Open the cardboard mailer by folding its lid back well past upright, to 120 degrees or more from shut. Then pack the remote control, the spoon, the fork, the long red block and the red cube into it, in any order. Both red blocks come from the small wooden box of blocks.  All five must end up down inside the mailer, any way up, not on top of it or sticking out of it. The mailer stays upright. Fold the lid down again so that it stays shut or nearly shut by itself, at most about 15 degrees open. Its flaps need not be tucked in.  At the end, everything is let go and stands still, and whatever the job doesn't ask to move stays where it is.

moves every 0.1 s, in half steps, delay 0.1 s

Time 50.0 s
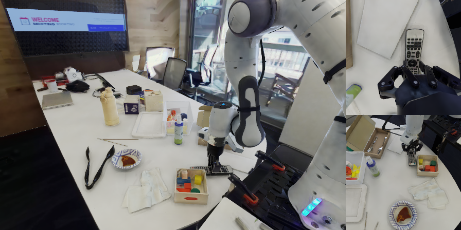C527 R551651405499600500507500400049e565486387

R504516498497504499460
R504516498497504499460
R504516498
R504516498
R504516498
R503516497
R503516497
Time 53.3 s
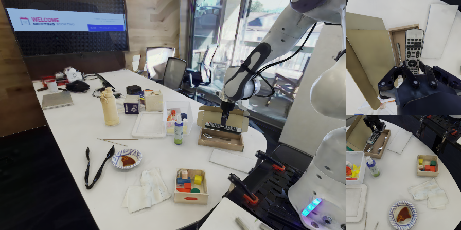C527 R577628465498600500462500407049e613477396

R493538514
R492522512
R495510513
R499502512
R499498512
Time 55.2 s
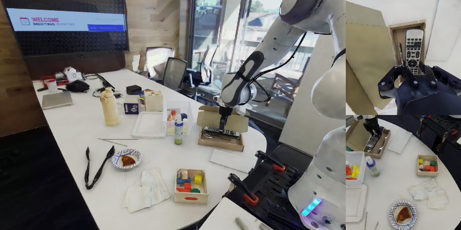C527 R576636467500600500463500407049e610483400

hold
R499496498
R499496498
R499496498
R498518496
R500538496
R501558493
R502572490
R501578488
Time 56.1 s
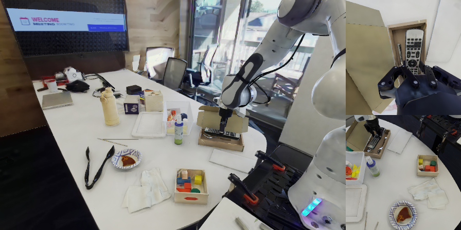C527 R577639466500600500464500407049e609485401

R501578488
R500562496
R498544501
R498528505502500499514
R498516505502500499508
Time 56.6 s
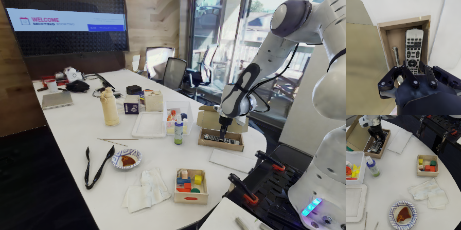C527 R577649464499600499464499407049e608492404

R498512505502500499508
R499514503
R500514500
R499514498
R499514498
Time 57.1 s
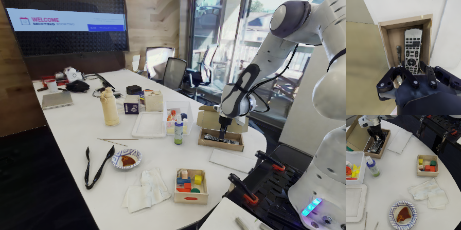C527 R577649465499600500464499407057e608492405

R499514498
R499514498
R500514500
R500512500
R501508502
hold
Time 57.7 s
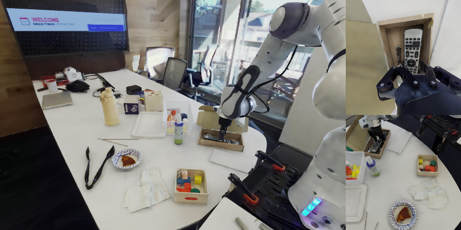C527 R577651464499600500464500407057e608493405

hold
hold
hold
hold
hold
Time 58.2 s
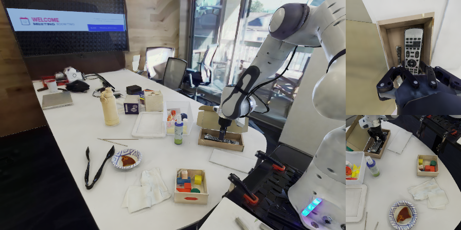C527 R577651465499600500464500407057e608494405

R501472497
R501446493
R501412493
R503384488
R491366456496510500495
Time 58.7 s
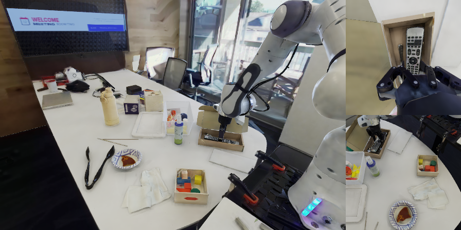C527 R576646467499600502464502407057e608491404

R481360425491520500495
R453384374488538499500
R431412336487552500500
R419438310487560500500
R410450306490566502500
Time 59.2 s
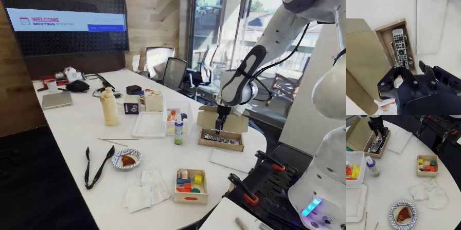C527 R568629455497600501446499416052e606475394

R412458309493568503500
R420460317495570503500
R424464321494570501500
R426466325496570500500
R425472328498570501500
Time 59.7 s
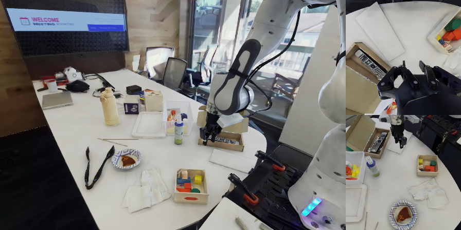C527 R547626422493600497416493446052e591465383

R426476329498570501500
R428482335499570503500
R432488342499568503500
R445500371500558500500
R458512396500548500500
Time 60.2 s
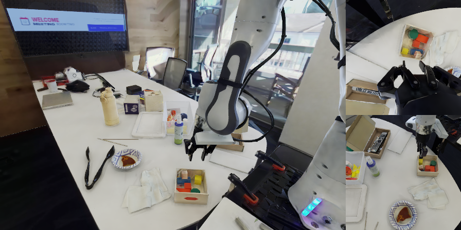C527 R528625391489599498402489486052e573462370

R477536436500532500500
R490560465499522498500
R506566489501514497500
R508562503501510497500
R507548506501506497500
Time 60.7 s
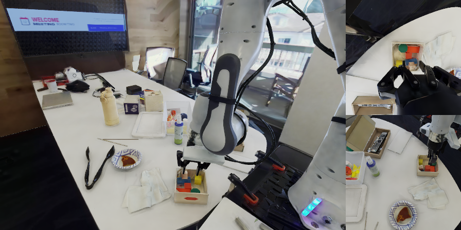C527 R522631379488599500401488502052e562466364

R504534505
R503520503
R503508501
R504502500
R506500499
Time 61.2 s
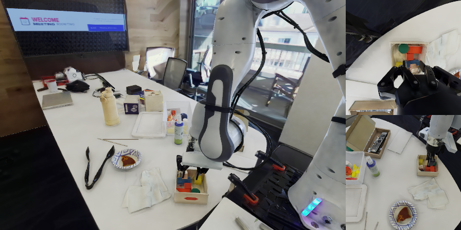C527 R522637380488599500401488504052e558472367

R508500498
R508500498
R507500497
R507500497
R506500499
